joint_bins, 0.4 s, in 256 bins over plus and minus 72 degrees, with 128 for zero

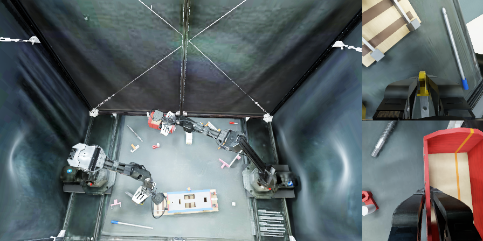R joints -31 47 -32 14 37 -22, 312 135 66, 17 59 -79, 96 -28 0, 5. L joints -6 9 38 -36 56 49, -132 204 38, -48 18 -86, -72 48 50, 8. Camera -229 15 1235, 45 -1 -89, 2 -100 2

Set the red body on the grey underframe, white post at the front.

128 125 125 127 134 130 0 127 120 123 133 141 127 0
